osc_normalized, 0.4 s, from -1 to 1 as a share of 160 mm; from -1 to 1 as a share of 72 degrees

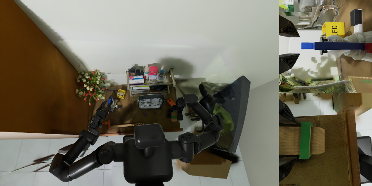R 285 -312 42, -18 3 -98, 10 100 1, 72. L 390 317 189, 88 -33 -34, 36 93 4, 36. Camera 72 40 1344, 33 -1 -94, -4 -100 0

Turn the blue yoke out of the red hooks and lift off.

[0.000, 0.000, 0.000, 0.000, 0.000, 0.000, -0.41, 0.169, -0.050, -0.205, -0.002, 0.009, -0.006, 0.31]
